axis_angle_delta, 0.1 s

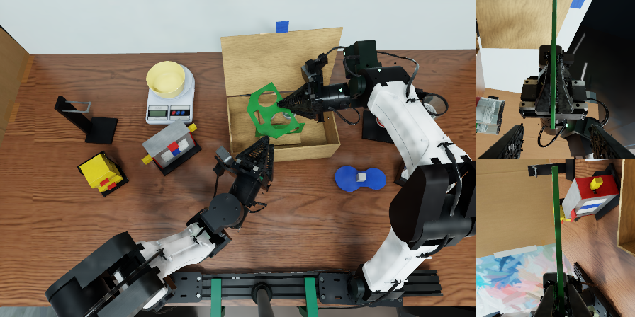R 403 -51 239, 2 96 -29, -2 -29 -96, 3. L 306 -15 233, 88 -46 11, 3 28 96, 41. Camera 64 34 799, 35 3 -94, 1 -100 -3

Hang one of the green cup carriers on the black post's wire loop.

right position: 0.0 0.0 0.0; rotation: 0.94 0.11 0.32 0.1; gripper: 0.0
left position: 1.4 0.0 -0.2; rotation: 0.00 0.29 0.96 1.7; gripper: 4.0
